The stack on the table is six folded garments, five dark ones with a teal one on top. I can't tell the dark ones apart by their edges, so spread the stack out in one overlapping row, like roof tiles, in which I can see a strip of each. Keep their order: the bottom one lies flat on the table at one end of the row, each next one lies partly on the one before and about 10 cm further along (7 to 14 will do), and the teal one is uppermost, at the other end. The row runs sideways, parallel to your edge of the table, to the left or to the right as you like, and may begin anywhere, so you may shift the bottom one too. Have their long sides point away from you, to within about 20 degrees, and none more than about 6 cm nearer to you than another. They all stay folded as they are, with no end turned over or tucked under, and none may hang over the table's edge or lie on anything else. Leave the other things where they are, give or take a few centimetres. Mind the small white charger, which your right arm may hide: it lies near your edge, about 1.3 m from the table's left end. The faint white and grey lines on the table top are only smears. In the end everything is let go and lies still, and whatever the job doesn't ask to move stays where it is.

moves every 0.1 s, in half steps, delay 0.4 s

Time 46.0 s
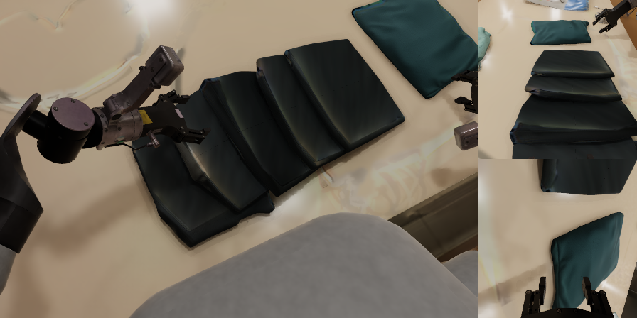C572 R618713353465571561465429562050e631615253 L480686329564567538551499414071e407630232

L496496501
hold
hold
hold
hold
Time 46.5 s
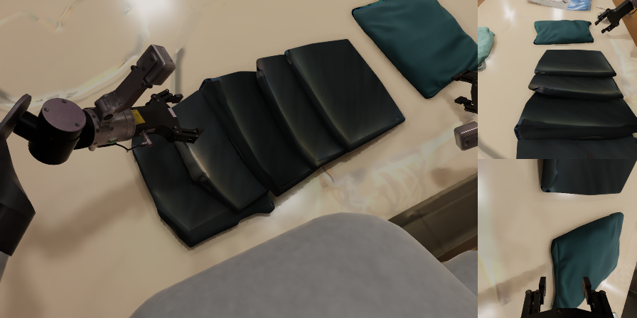C572 R618713353465571561465429562050e631615253 L477685329563567538552500415071e406629230

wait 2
R494512513
R489522524
R485520529
R488514528
R492512521
R493508517
R494504515
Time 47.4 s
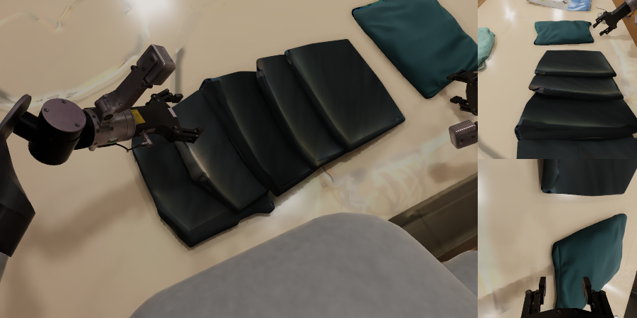C572 R617716355465571561465430562050e630617256 L477685329563567539552500415071e406629230

R494504513
R495504511
R495504511
R495504511
R498502508
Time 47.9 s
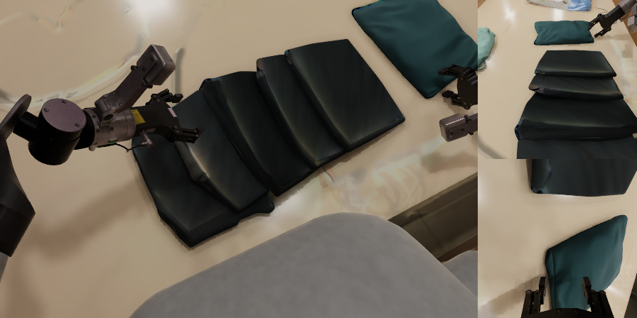C572 R614718360465571561465429562050e629621259 L477685329563567539552500415071e406629230

R499502502500500500460
R501502498500500500460
R500502500500500500462
R500502500500500500481
R500502500500500500490
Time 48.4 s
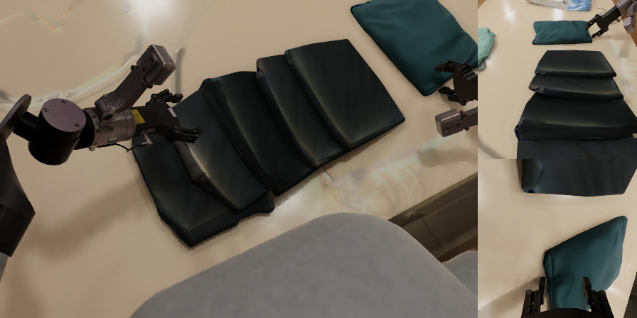C572 R613719362465571561465429561044e628622261 L477685329563567539552500415071e406629230

R501502498500500500491
R501500498500500500491
hold
hold
hold
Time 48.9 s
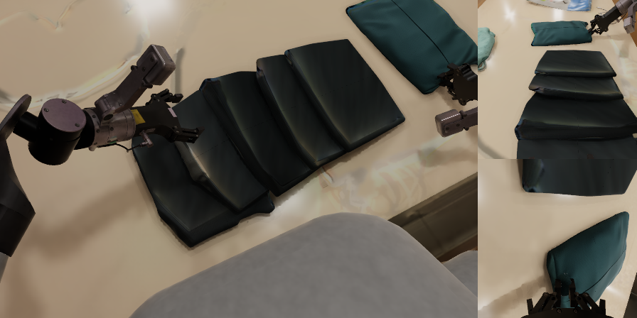C572 R613719362465571561464429561009e628622261 L477685329563567539552500415071e406629230

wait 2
R507472491492500514491
R513444483484500527491
R514432487484502527491
R500436485484504527491
R481444478484504529491
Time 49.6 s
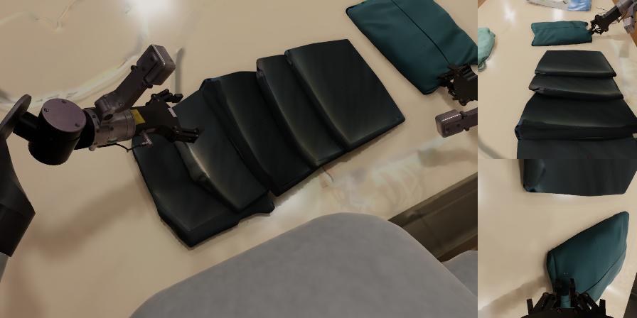C572 R613718362463571560466429562009e628622261 L477685329563567539552500415071e406629230

R469448470484504529491
R460464464487502523491
R459476463491502516491
R453490460495504509491
R448496458499506502491
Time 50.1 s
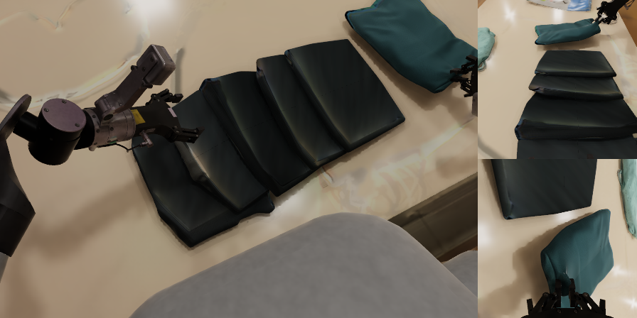C572 R611703356446567551488434574009e631614260 L477685329563567539552500415071e406629230

R442500454502506499491e499508429
R440502454505504495491
R460500472
R466510480504502493491
R471522485506502487491
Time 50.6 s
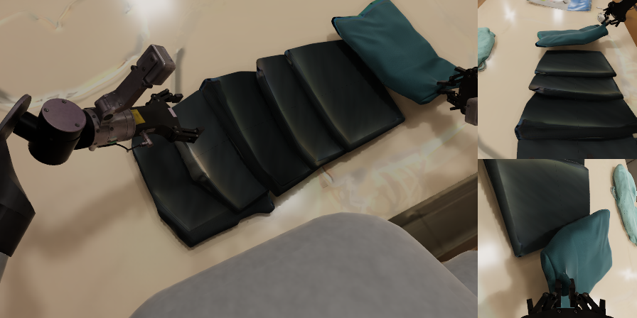C572 R600700347442565550496437577009e632611251 L477685329563567539552500415071e406629230

R466524480507502490491
R473518484507502491491
R478516490504500493491
R485514496504500493491
R488512499504500493491
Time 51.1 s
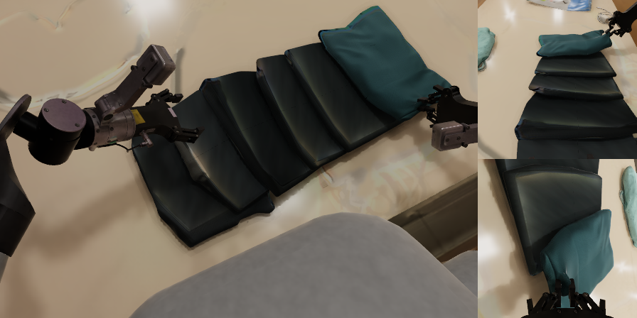C572 R591704340449567554492434575009e632613240 L477685329563567539552500415071e406629230

R490510499504500495491
R490510499504500495491
R490510499504500495491
R490508499504500495491
R492506500
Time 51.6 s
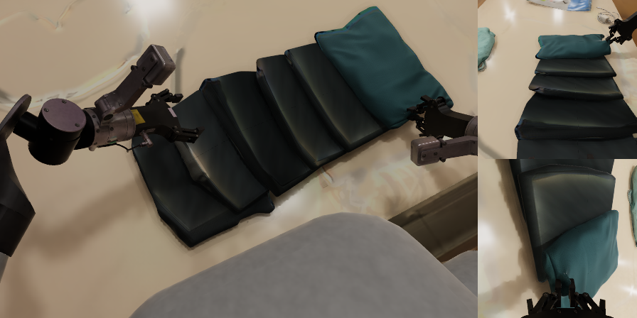C572 R587708337455569557488432572009e631614238 L477685329563567539552500415071e406629230

R494502500
R496500501
hold
hold
R497498503
